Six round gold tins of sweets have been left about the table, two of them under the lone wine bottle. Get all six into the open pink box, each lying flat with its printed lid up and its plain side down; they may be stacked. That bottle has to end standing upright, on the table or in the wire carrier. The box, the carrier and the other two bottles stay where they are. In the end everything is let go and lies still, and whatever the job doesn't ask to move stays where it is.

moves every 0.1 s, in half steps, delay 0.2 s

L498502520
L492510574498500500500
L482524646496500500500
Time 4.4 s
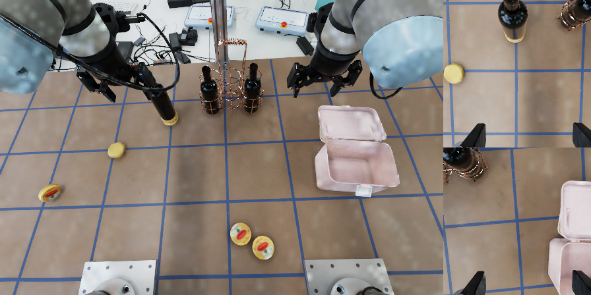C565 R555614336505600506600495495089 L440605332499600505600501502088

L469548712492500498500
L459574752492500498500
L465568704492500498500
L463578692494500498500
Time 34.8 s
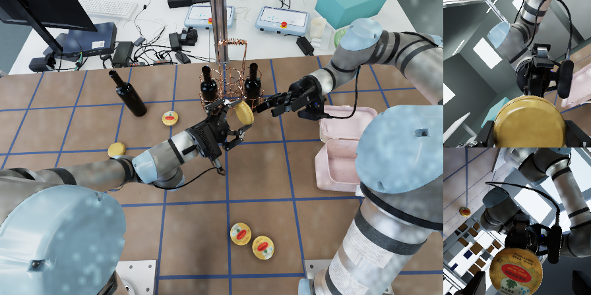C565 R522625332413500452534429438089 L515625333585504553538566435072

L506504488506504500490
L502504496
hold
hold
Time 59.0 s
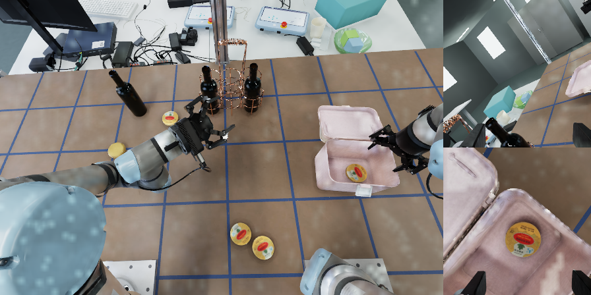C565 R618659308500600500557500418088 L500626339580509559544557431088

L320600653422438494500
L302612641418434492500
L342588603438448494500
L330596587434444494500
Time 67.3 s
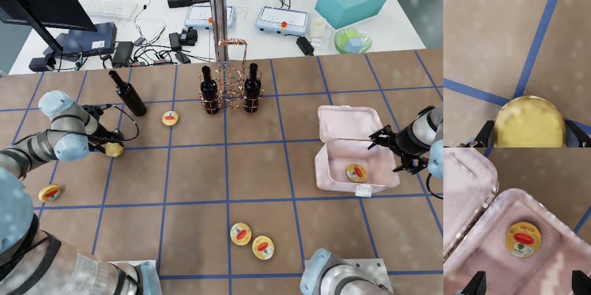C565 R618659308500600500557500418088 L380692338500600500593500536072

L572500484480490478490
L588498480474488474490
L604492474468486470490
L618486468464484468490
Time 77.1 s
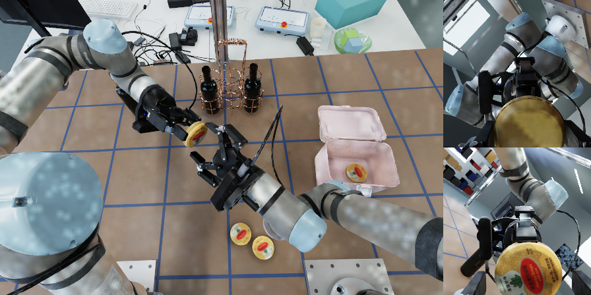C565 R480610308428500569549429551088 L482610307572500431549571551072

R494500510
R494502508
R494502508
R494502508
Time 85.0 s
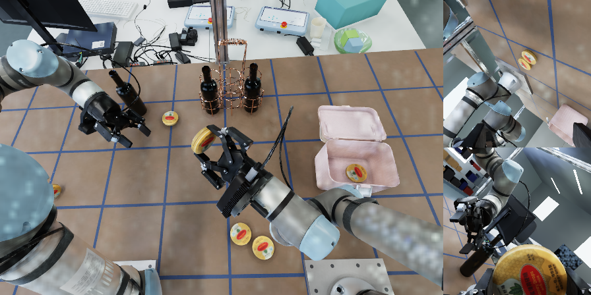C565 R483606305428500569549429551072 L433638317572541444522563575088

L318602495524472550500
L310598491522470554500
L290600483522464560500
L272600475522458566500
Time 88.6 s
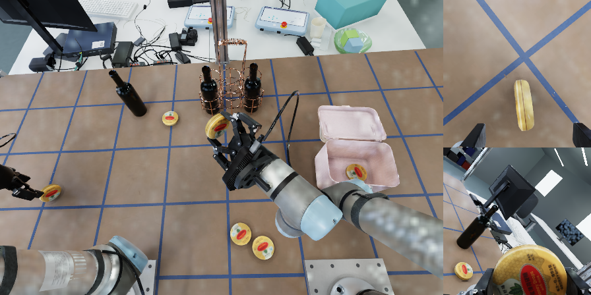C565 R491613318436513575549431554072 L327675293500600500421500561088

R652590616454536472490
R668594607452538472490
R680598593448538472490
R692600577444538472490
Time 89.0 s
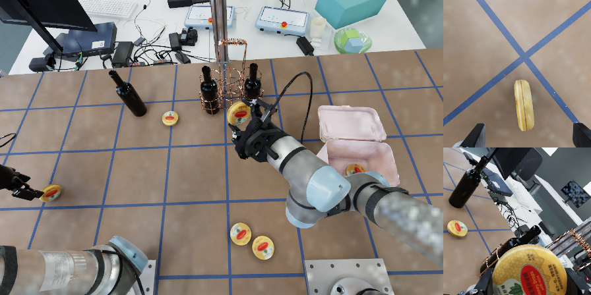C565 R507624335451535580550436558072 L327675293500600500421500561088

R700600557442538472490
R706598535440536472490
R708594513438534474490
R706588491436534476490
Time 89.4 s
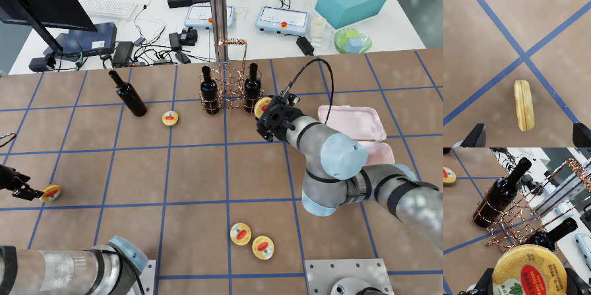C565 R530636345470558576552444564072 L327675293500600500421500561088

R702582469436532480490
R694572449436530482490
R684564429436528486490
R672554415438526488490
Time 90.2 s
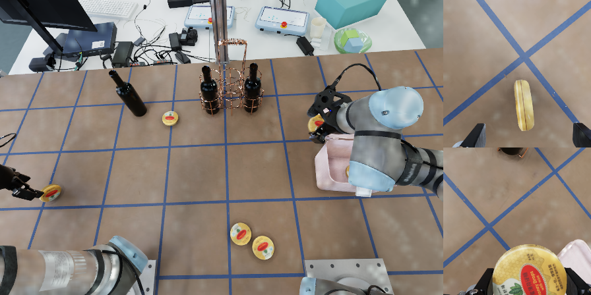C565 R574655337496591541562470572072 L327675293500600500421500561088

R594510392452514500490
R578504398458512500490
R564500408464510502490
R550496420470508502490
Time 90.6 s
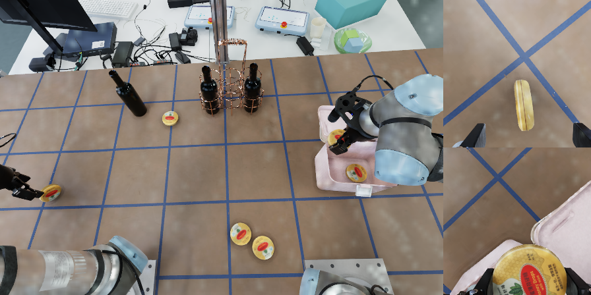C565 R589658324500598519567485573072 L327675293500600500421500561088

R538496436476508502490
R526496454484506502490
R518496472490504500490
R510496484
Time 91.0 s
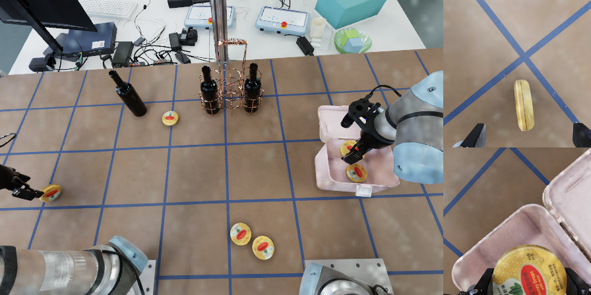C565 R596658314500600505570497571072 L327675293500600500421500561088

R506496492
R504496496
hold
hold
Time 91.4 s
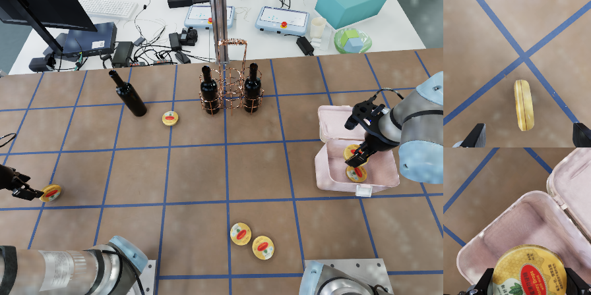C565 R598658310500600500572500570072 L327675293500600500421500561088

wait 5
R498514500
R498526500
R498538500
R498542498
R498544498
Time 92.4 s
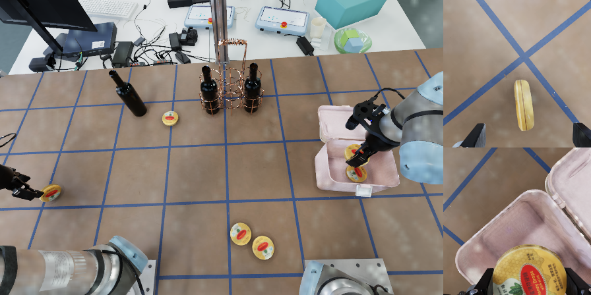C565 R599658310501600501572499570072 L327675293500600500421500561088

R498546496
R498550496
R498552496
R498542496
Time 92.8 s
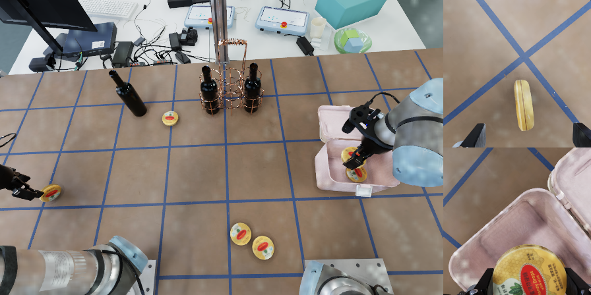C565 R599662310501600501571499570072 L327675293500600500421500561088

R498542498
R498544498
R498548498
R498550498
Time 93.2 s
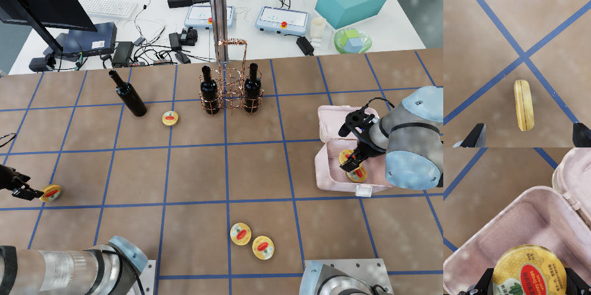C565 R599668310501600501571499570072 L327675293500600500421500561088

R498542496
R498542496
R498544496
R498548498
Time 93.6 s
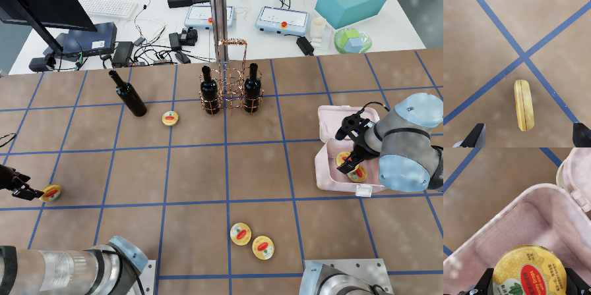C565 R599673310500600501571499570072 L327675293500600500421500561088

R498550498
R498542498
R498542498
R498542498
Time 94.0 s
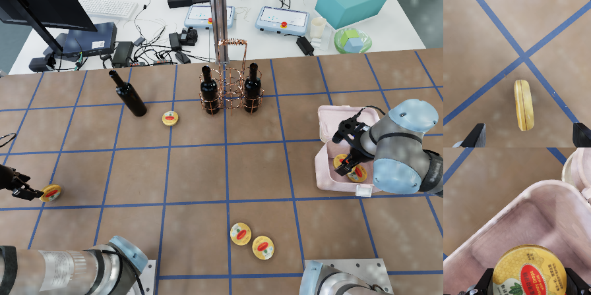C565 R599678310500600501571499570072 L327675293500600500421500561088

R498544496
R498544496
R498542496
R498534498
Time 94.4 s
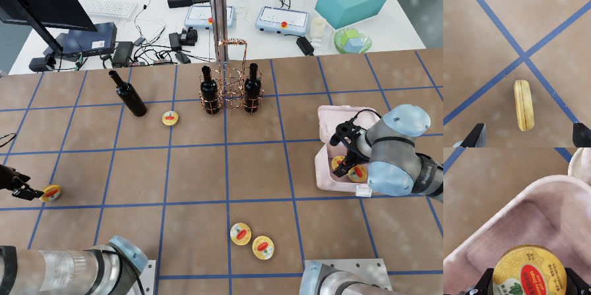C565 R599683310501600501571499570072 L327675293500600500421500561088

R498530498
R498528498
R498528498
R498526496
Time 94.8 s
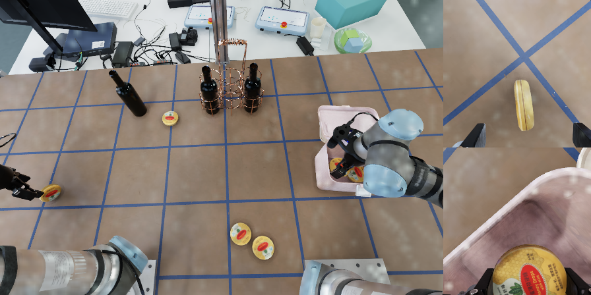C565 R599687310500600501571499570072 L327675293500600500421500561088

R496526496
R496524496
R498522496
R498520498
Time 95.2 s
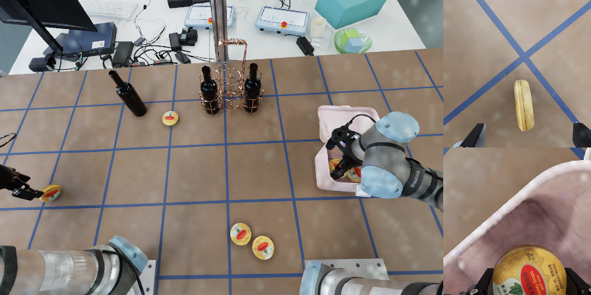C565 R599690310500600501571499570072 L327675293500600500421500561088

R498518498
R498516498
R498516498
R498514496
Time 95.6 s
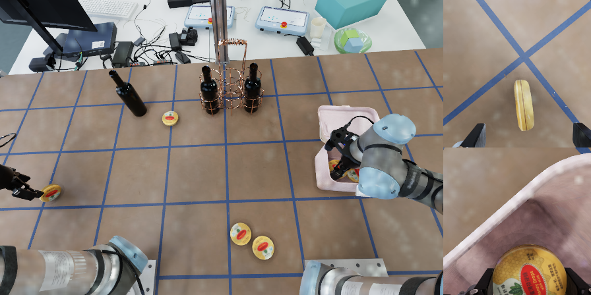C565 R599692310500600501571499570072 L327675293500600500421500561088

R498514496
R498512496
R498512496
R498512498
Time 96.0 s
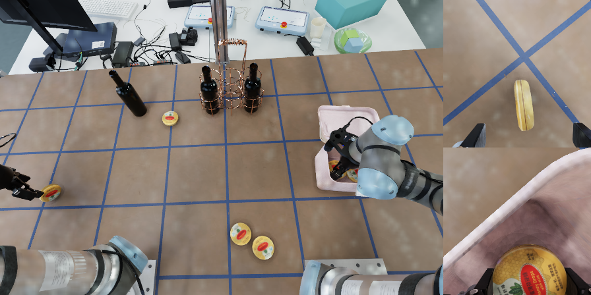C565 R599693310500600501571499570072 L327675293500600500421500561088

R498512498
R498512498
R498512498
R498512496
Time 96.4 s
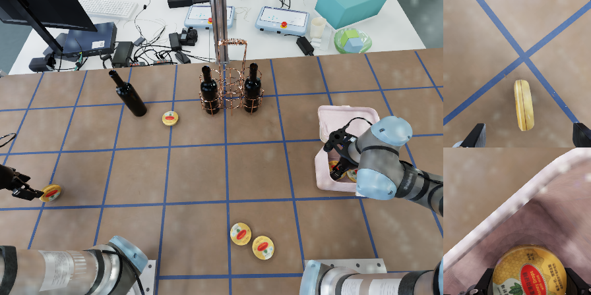C565 R599694310500600501571499570072 L327675293500600500421500561088

R498512496
R498512496
R498510496
R498506498
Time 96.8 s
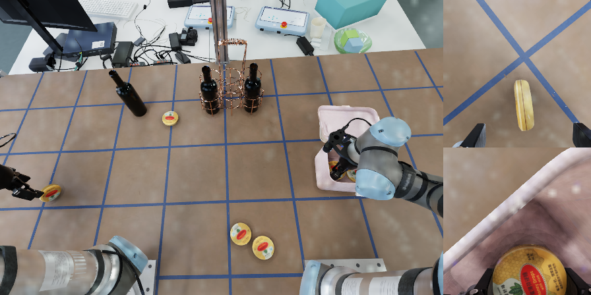C565 R599695310500600501571499570072 L327675293500600500421500561088

R498506498
R498504498
R498504498
hold
hold
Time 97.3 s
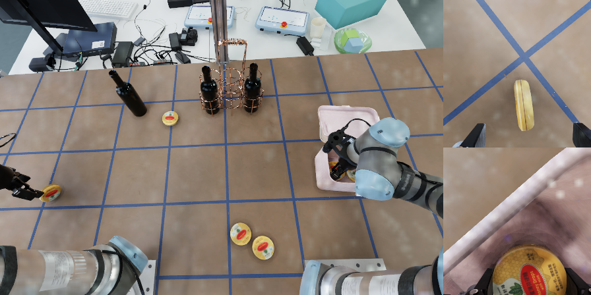C565 R599696310500600500572499570072 L327675293500600500421500561088

hold
hold
hold
R500498500500498500514
R500498500500498500510
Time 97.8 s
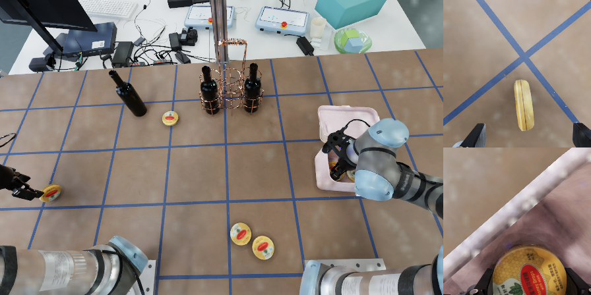C565 R598697310500600500572500570072 L327675293500600500421500561088

R500498500500498500510
R500498500500500500510
R500486500500500500510
R500474500
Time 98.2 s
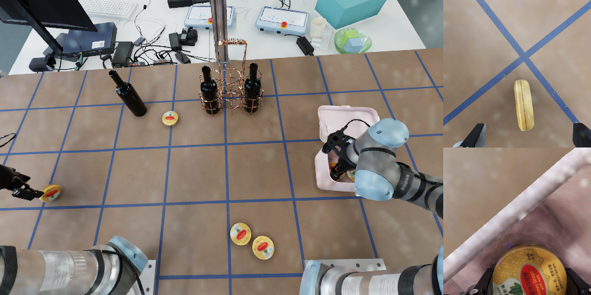C565 R598697310500600500571500570078 L327675293500600500421500561088

R500464502
R502460502
R502456502
R502454502
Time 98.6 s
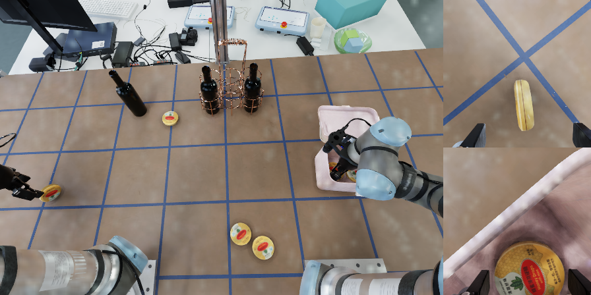C565 R598694309500600500571500570082 L327675293500600500421500561088

R502452502
R502450502
R502458502
R500458502
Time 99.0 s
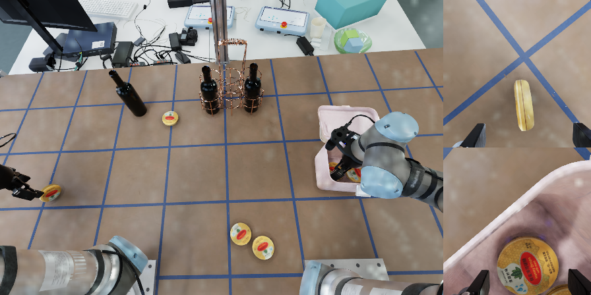C565 R598689309500600500571500570082 L327675293500600500421500561088

R500458502
R500454502
R502452502
R502458502
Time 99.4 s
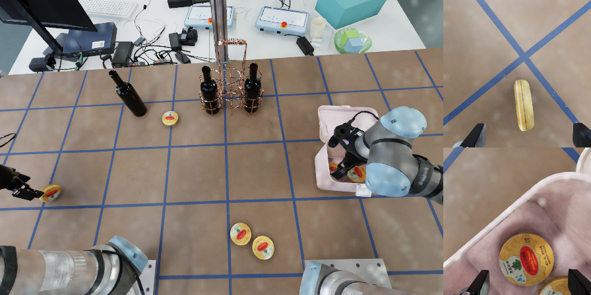C565 R598684309500600500571500570082 L327675293500600500421500561088

R502458502500500500506
R502456500500500500506
R500454500500500500506
R502452500500500500506
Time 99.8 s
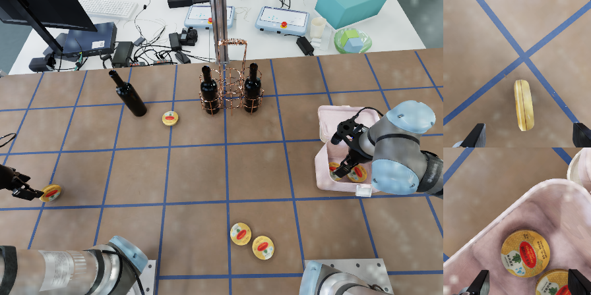C565 R598679309500600500571500570082 L327675293500600500421500561088

R502458502
R502458502
R502456502
R502454502
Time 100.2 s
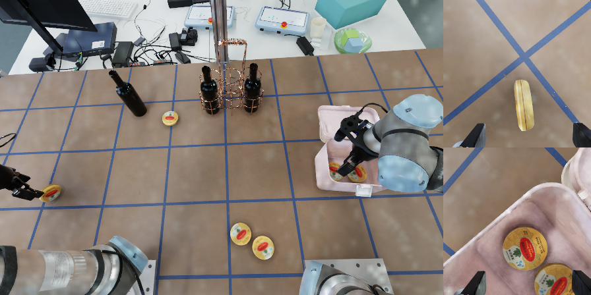C565 R598673309500600500571500571088 L327675293500600500421500561088

R502452502
R500458502
R500458502
R500456502
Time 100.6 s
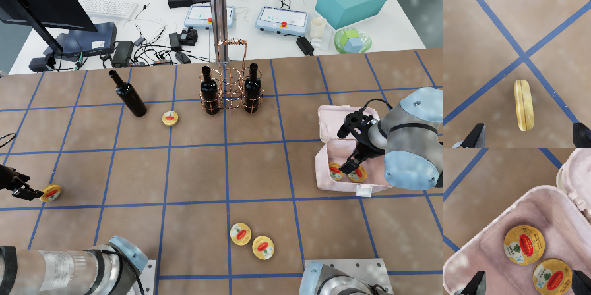C565 R598669309500600500571500571088 L327675293500600500421500561088

R502454502
R502456502
R502466500
R502478500
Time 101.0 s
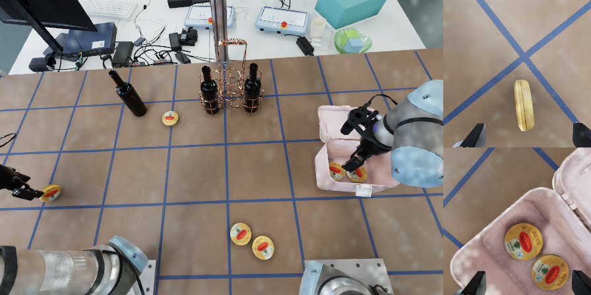C565 R598663309500600500571500571088 L327675293500600500421500561088

R500488500
R502494502
R500496502
hold
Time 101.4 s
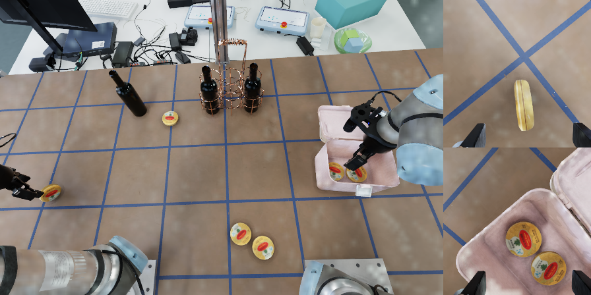C565 R598660309500600500571500571088 L327675293500600500421500561088

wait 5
L500512498500496500500
L500524498500490500500
L500532496500488500500
L500540494500486500500
L498544494500484500500
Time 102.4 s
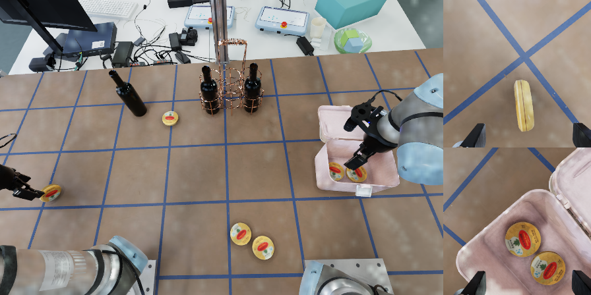C565 R598659310500600500571500570088 L327676293500600500420500560088

L498546494500484500500
L498544494500486500500
L500544496500490500468
L500540496500492500468
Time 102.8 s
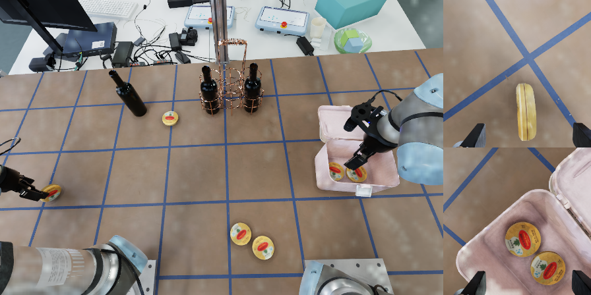C565 R598659310500600500571500570088 L327681293500600500416500555088

L500538498500496500468
L500534498
L500528498500498500476
L500524498498500500493
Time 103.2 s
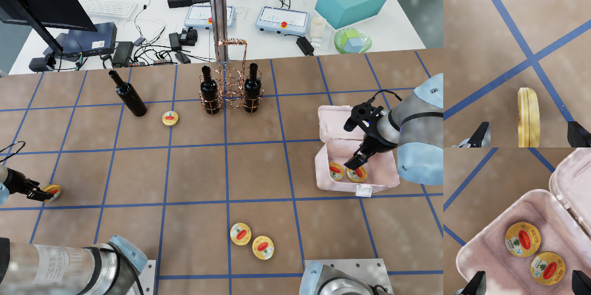C565 R598659310500600500571500570088 L327685292500600500415500552072

L500516498498500500460
L500512500498500500460
L500508500500500500460
L500504500
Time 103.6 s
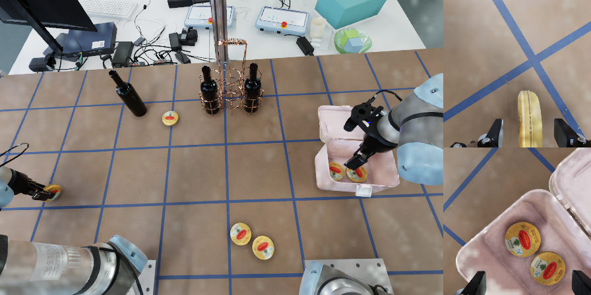C565 R598659310500600500571500570088 L327688292500600500414500552056

L500502500500500500460
L500502500500500498469
L500502500500500498479
L500502500500500498479
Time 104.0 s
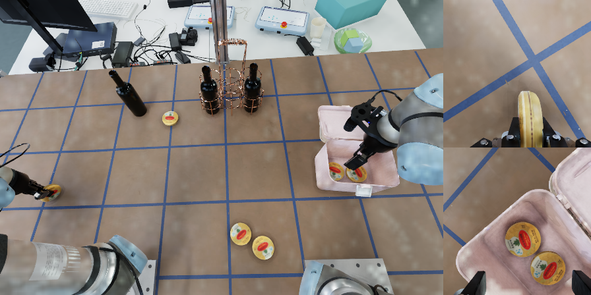C565 R598659310500600500571500570088 L327689292500600500414500552022

L500494500500500500479
L500488500
L500476500
L500464500
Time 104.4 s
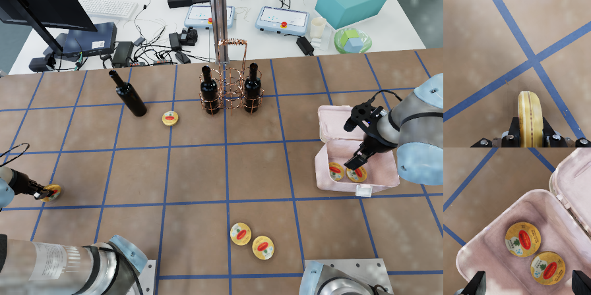C565 R598659310500600500571500570088 L327689292500600500414500552022

L498454500
L498460500
L498470500
L498480500
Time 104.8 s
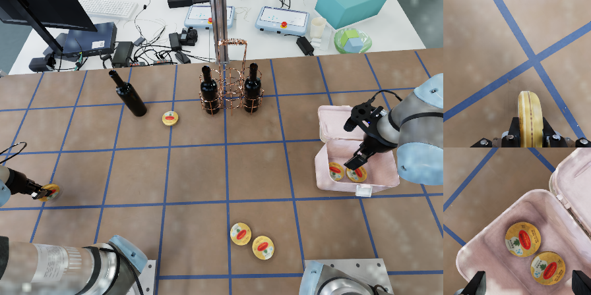C565 R598659310500600500571500570088 L327686292500600500414500552022

L498488500
L498492502
L498494502
L498496502
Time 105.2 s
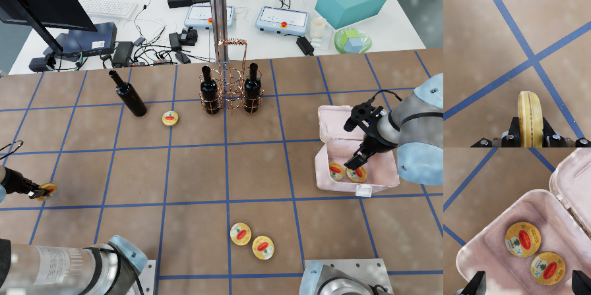C565 R598659310500600500571500570088 L327683292500600500414500552022

hold
hold
hold
hold
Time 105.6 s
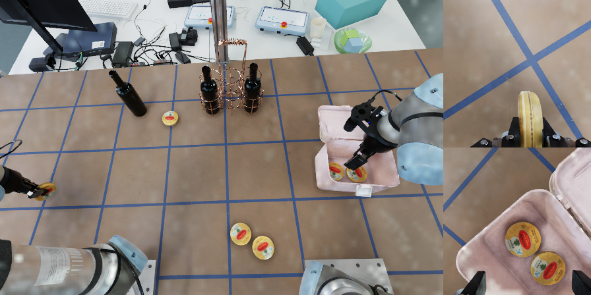C565 R598659310500600500571500570088 L327682292500600500414500552022

hold
L506502502500500498490
L522506512500502492490
L548510528500506484490
L584514544500512474490
L622516562500518464490
L660516575498522454490
L696512581496524444490
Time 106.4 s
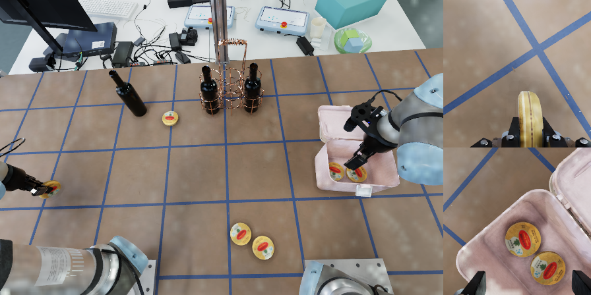C565 R598659310500600500571500570088 L330683294503600500415503553022

L730502583492526434490
L762490579488526428490
L708488559490520442490
L726476551486520440490
